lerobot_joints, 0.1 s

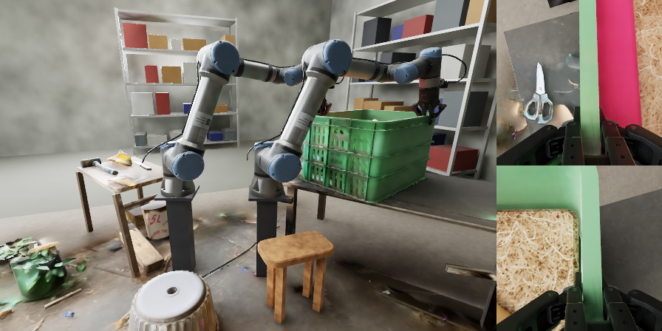R joints -162 -115 -71 -65 98 -21, 140 -947 716, 23 -28 -93, -78 -63 0, 19. L joints -148 -113 -74 -61 93 -8, 286 -496 715, 23 -28 -93, -78 -63 0, 18. Camera -1091 -140 861, 96 2 -28, 2 -100 0
{"right_j1.pos": -161.8, "right_j2.pos": -115.2, "right_j3.pos": -70.5, "right_j4.pos": -64.5, "right_j5.pos": 98.0, "right_j6.pos": -20.6, "right_grip.pos": 21, "left_j1.pos": -148.3, "left_j2.pos": -112.9, "left_j3.pos": -74.4, "left_j4.pos": -61.4, "left_j5.pos": 92.8, "left_j6.pos": -7.9, "left_grip.pos": 21}

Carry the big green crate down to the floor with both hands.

{"right_j1.pos": -161.8, "right_j2.pos": -114.9, "right_j3.pos": -68.7, "right_j4.pos": -65.9, "right_j5.pos": 98.0, "right_j6.pos": -20.6, "right_grip.pos": 0, "left_j1.pos": -148.3, "left_j2.pos": -112.6, "left_j3.pos": -72.6, "left_j4.pos": -63.0, "left_j5.pos": 92.9, "left_j6.pos": -7.9, "left_grip.pos": 1}
